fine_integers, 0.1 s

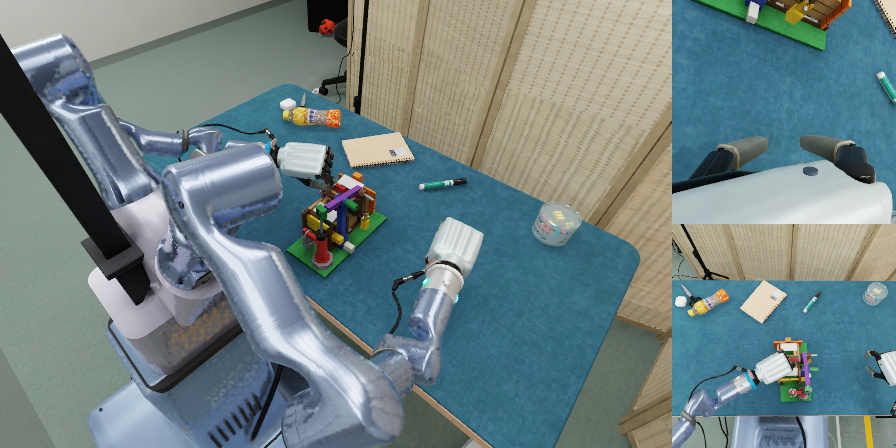R 378 -322 164, 29 50 -82, 89 18 42, 27, tips -6 72 133, -4 122 140, -12 86 85, -30 85 81, -49 91 78. L 371 -24 147, 40 -38 -83, 27 -82 51, 0, tips -8 84 129, -6 110 137, 5 86 86, 23 87 81, 41 93 79. Camera -130 -521 780, 49 47 -73, 68 -73 0
37758,-32202,16415,-17412,-23642,-9188,2716,-571,7154,13326,-419,12177,14019,-1211,8596,8509,-3006,8548,8061,-4916,9100,7792,37068,-2370,14657,25747,5128,4574,0,-823,8415,12885,-583,11019,13674,472,8598,8565,2260,8701,8102,4117,9344,7852

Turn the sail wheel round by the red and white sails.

37757,-32223,16411,-17430,-23636,-9178,3005,-572,7159,13324,-419,12167,14015,-1215,8595,8523,-3007,8548,8063,-4916,9100,7794,39205,-2268,15477,25730,5091,4599,0,-825,8377,12905,-584,10985,13655,472,8598,8564,2261,8701,8107,4117,9344,7853
